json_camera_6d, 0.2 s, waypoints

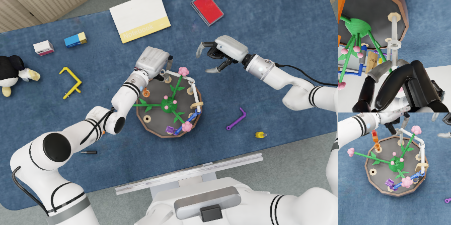R 117 -165 840, -82 50 26, -54 -83 -10, 47, tips -23 95 124, -38 135 140, -30 83 79, -44 83 63, -60 81 54. L -3 -140 875, 67 29 68, 30 -95 10, 10, tips 15 101 114, 42 113 137, 32 81 77, 43 81 61, 56 86 48. Camera 1008, 0 -10 -99
{"right": {"position": [0.117, -0.165, 0.840], "rotation": [-0.170, 0.223, -0.960, -0.542, -0.834, -0.098], "gripper": 0.047, "thumb": [-0.023, 0.095, 0.124], "index": [-0.038, 0.135, 0.140], "middle": [-0.030, 0.083, 0.079], "ring": [-0.044, 0.083, 0.063], "little": [-0.060, 0.081, 0.054]}, "left": {"position": [-0.003, -0.140, 0.875], "rotation": [-0.678, -0.137, 0.722, 0.302, -0.948, 0.105], "gripper": 0.010, "thumb": [0.015, 0.101, 0.114], "index": [0.042, 0.113, 0.137], "middle": [0.032, 0.081, 0.077], "ring": [0.043, 0.081, 0.061], "little": [0.056, 0.086, 0.048]}}

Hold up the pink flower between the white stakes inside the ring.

{"right": {"position": [0.119, -0.165, 0.841], "rotation": [-0.173, 0.225, -0.959, -0.542, -0.834, -0.099], "gripper": 0.053, "thumb": [-0.023, 0.096, 0.123], "index": [-0.038, 0.134, 0.140], "middle": [-0.030, 0.083, 0.079], "ring": [-0.044, 0.083, 0.063], "little": [-0.060, 0.081, 0.054]}, "left": {"position": [-0.003, -0.141, 0.876], "rotation": [-0.680, -0.142, 0.719, 0.303, -0.948, 0.100], "gripper": 0.030, "thumb": [0.017, 0.099, 0.119], "index": [0.042, 0.119, 0.139], "middle": [0.032, 0.081, 0.077], "ring": [0.043, 0.081, 0.061], "little": [0.056, 0.086, 0.048]}}
